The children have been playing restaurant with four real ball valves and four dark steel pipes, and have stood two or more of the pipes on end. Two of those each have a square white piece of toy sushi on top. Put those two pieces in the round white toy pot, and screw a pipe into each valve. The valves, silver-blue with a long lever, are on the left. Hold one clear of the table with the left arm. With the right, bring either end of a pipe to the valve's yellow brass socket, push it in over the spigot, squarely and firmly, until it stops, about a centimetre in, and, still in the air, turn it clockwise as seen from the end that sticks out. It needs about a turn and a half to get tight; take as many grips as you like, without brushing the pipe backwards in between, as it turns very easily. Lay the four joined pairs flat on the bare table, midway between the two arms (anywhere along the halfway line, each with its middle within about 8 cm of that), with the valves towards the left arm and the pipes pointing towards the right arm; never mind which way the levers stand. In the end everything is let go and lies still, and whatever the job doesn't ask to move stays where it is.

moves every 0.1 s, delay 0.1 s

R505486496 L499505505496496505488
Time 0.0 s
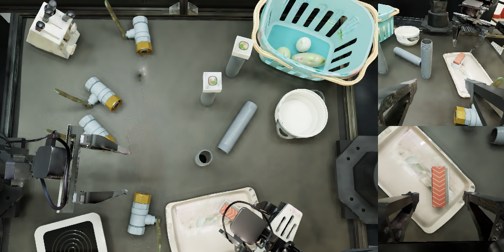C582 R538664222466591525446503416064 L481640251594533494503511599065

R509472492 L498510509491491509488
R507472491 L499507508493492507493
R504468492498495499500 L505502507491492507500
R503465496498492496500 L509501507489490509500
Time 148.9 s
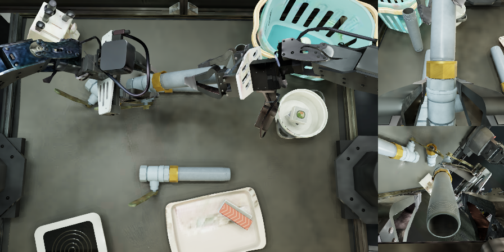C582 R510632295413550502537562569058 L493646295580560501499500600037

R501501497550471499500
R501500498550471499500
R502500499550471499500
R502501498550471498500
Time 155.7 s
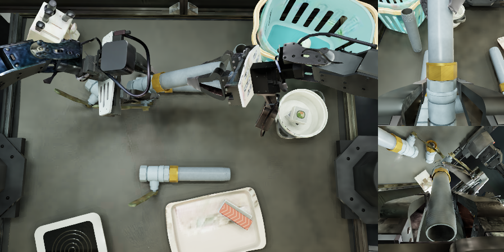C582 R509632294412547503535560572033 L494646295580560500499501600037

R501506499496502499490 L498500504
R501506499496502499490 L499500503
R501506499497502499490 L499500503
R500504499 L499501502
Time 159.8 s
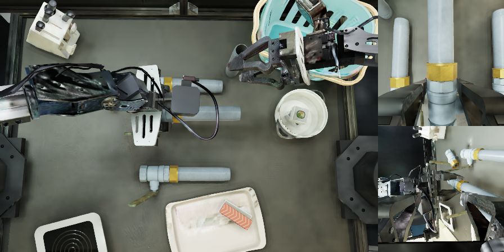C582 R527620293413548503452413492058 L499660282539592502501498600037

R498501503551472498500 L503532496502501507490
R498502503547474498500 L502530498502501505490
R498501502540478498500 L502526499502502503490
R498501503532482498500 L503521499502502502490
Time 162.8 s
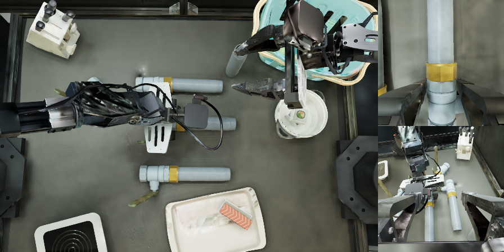C582 R527621293413549503492492401058 L500680280531595504502495600044

hold
hold
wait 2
R500493501503498494500 L497485499
R501488502505496488500 L493471499
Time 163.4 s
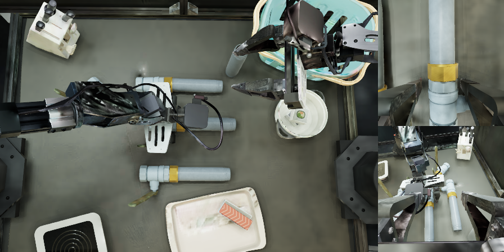C582 R527620293413550503492492401058 L500679280531595504502495600052

R501486503506496488500 L494467499
R503490506507495487500 L494463501500503500500
R505493509508495485500 L493460501500505501500
R504494509507496487500 L497462503500505500500
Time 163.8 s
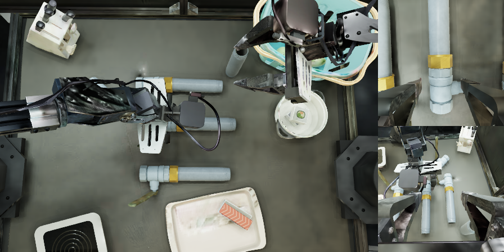C582 R527616293421562502497499400058 L497670279529596502504496600052

R505497510507495487500 L493461507500507500500
R506499513507494486500 L487460511499509501500
R505500512505495487500 L487465513499507501500
R506503514505495487500 L482470516499507501500
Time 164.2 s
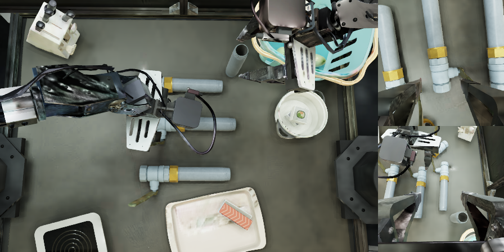C582 R529616297433574502504507400058 L494659279526596498515498599052

R506505514505494486500 L476472518499510501500
R506504513504495488500 L478476517499508500500
R506506514504494487500 L474482520498508501500
R507510515505493486500 L470487520498510501500
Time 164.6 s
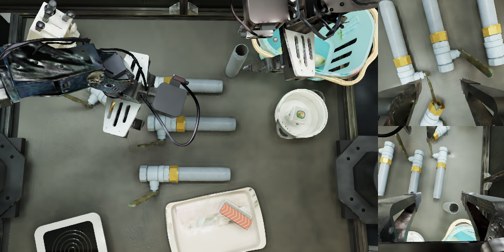C582 R531618301446584501513510401058 L486651284524597493526500596052

R506509514504494488500 L472490518498508501500
R506510514504494487500 L469498519498508502500
R507513515504492486500 L466504518497510502500
R506511512504493488500 L469504517497508502500
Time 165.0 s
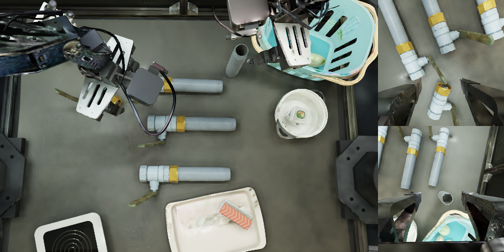C582 R533623305460592501523511403058 L476649289521597489539502592052

R506512512503493488500 L469509518497508502500
R505515512503492486500 L468514516497510502500
R505514510503493488500 L472515514497509502500
R505515509502493488500 L475520512496509502500
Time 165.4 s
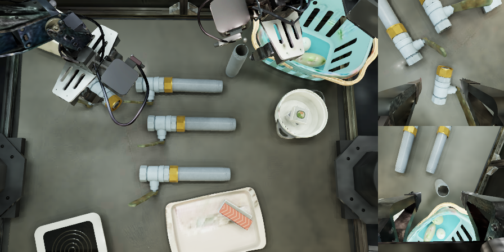C582 R534629309476597500534509406058 L466652295517597484551505586052

R504514509502493488500 L479525509496510502500
R504513507502493488500 L480527508495509502500
R503507505502495493500 L487518505496505501500
R502506503502497495500 L492518502497503501500
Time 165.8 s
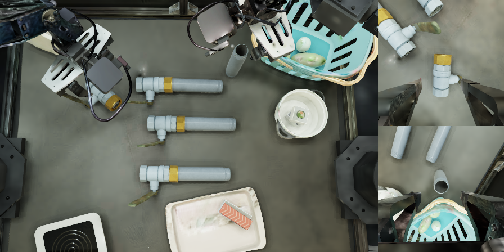C582 R535635312491600500543504410058 L460658298514597479561508579052

R502507503502497496500 L496519499498502501500
R502508503501497497500 L497519499498502501500
R501506502501498497500 L496517498497502501500
R501504502501499498500 L497515499497502501500
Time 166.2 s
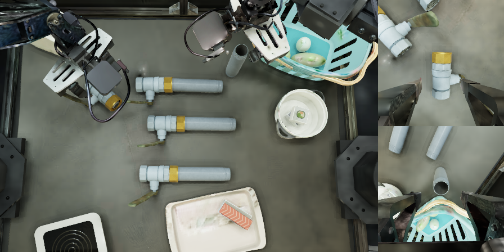C582 R536639312496600500547502412058 L459663298513597478563509577052

R501503502501499498500 L497512499
R502502502 L497511500498501501500
R501501502502498499500 L496511499
R501501501502498498500 L496512499498501501500
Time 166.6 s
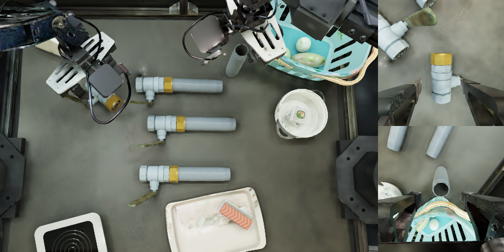C582 R536641312499600500548500412058 L459666297513596477565510575052

R502502501 L496511499
L496508499
R501497501 L496505500
R502496501 L497504500
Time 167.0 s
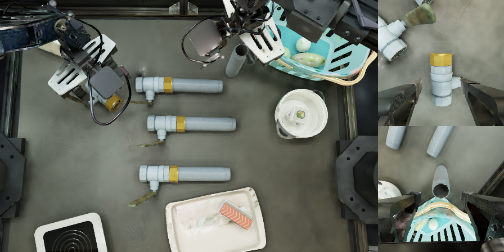C582 R536642312501600500549500413058 L459668297512596476566510575052

R501497501 L496505500
R501496501 L497504500
R501497500 L497503500
R500497500 L498502500
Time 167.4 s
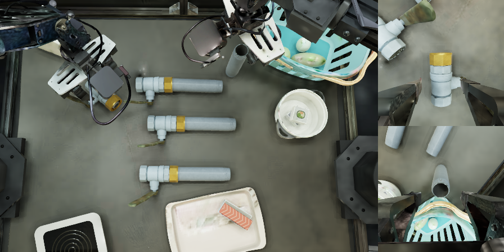C582 R536643313501600500549500413058 L458669297512596476566511575052

R501497501 L498502500
R500498500
hold
hold
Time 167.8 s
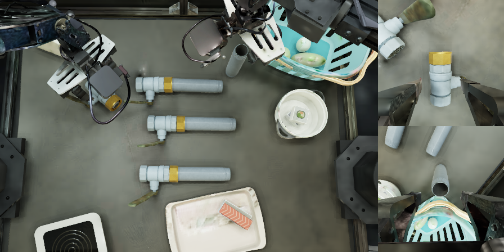C582 R536642313501600501549501413058 L458669297512596475565511575052

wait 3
R501506500 L501506499500501501500
R500511500 L501513498
R500523500 L502516496
R501532499 L503516495
